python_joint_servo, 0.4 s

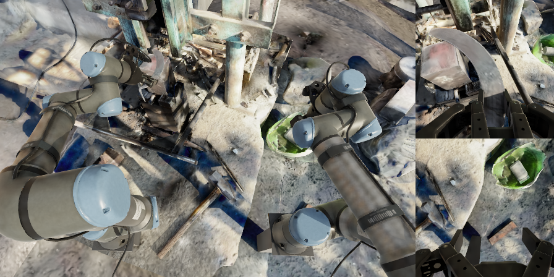R joints -74 -65 -123 -74 89 5, 363 -393 463, 14 3 -99, 19 -98 0, 88. L joints -77 -83 -118 -40 61 40, 557 226 507, 52 -37 -77, -58 -82 0, 30. Camera -128 -26 1249, 48 1 -88, 2 -100 0
right.servo_j([-1.284, -1.127, -2.155, -1.293, 1.561, 0.085])
right.gripper.move(0.088)
left.servo_j([-1.341, -1.444, -2.067, -0.694, 1.072, 0.705])
left.gripper.move(0.030)

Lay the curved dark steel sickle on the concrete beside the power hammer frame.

left.servo_j([-1.630, -1.587, -2.067, -0.506, 1.294, 0.397])
left.gripper.move(0.000)
